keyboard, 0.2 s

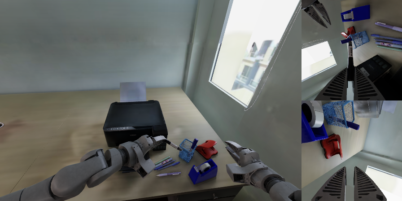R 396 510 415, 6 38 92, -22 -90 38, 24. L 57 483 427, 64 39 66, -53 85 1, 17. Base. Camera 675, 0 51 86, 100 0 0

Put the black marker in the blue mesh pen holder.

L> d42 r17 w13 i6 e11 j13 x17
